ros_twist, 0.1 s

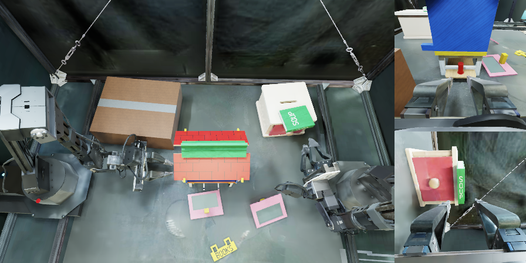R 121 -305 121, 98 21 -1, 1 1 100, 40. L 58 115 44, 3 -96 -29, -100 -4 2, 22. Camera -154 8 792, 42 3 -91, 3 -100 -1

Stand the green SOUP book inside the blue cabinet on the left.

right_twist: {linear: {x: 0.009, y: -0.009, z: -0.009}, angular: {x: 0.04, y: 0.02, z: -0.03}}
right_gripper: {position: 0.040}
left_twist: {linear: {x: 0.000, y: 0.000, z: 0.000}, angular: {x: 0.00, y: 0.00, z: 0.00}}
left_gripper: {position: 0.023}
